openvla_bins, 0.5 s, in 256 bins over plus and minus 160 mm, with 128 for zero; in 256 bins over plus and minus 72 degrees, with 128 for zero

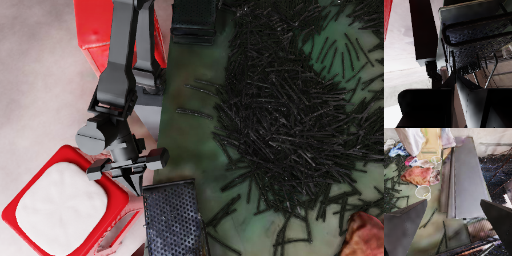R 169 462 374, 75 25 62, -10 96 -26, 86. L -130 151 590, 24 93 29, 97 -19 -17, 1. Camera 747, 0 -26 -97

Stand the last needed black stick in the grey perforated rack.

128 128 128 128 128 128 255 128 130 135 128 128 128 0
